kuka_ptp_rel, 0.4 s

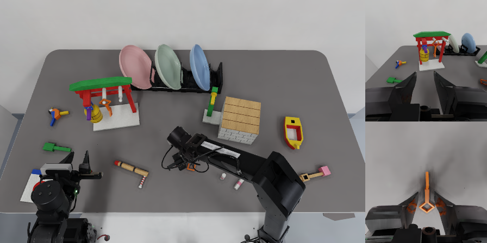R joints 46 109 70 -40 2 16, 271 -35 15, 17 9 -98, 51 -86 1, 37. L joints 0 12 22 -28 1 -1, 228 301 190, 94 1 -34, 1 -100 0, 39. Camera -3 -9 880, 45 -1 -89, 0 -100 1

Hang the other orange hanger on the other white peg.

R: PTP_REL {A1 0.11, A2 -0.06, A3 -0.43, A4 0.33, A5 0.23, A6 -0.01}
R: GRIP(0.0)
L: GRIP(39.5)
